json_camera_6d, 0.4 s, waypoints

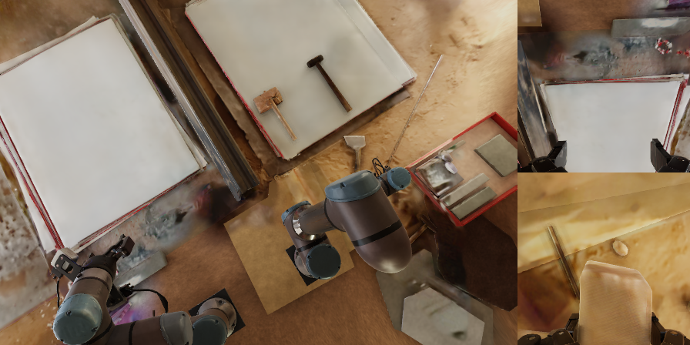R 468 92 1357, 1 24 97, -18 -95 24, 70. L -407 201 868, -25 -24 94, -86 51 -10, 87. Camera 1408, 0 -18 -98
{"right": {"position": [0.468, 0.092, 1.357], "rotation": [-0.984, 0.175, -0.034, -0.178, -0.954, 0.240], "gripper": 0.070}, "left": {"position": [-0.407, 0.201, 0.868], "rotation": [0.450, 0.828, 0.335, -0.857, 0.506, -0.101], "gripper": 0.087}}

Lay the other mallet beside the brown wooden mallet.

{"right": {"position": [0.485, 0.030, 1.297], "rotation": [-0.977, 0.209, -0.040, -0.212, -0.951, 0.226], "gripper": 0.030}, "left": {"position": [-0.407, 0.201, 0.868], "rotation": [0.450, 0.828, 0.335, -0.857, 0.506, -0.101], "gripper": 0.087}}
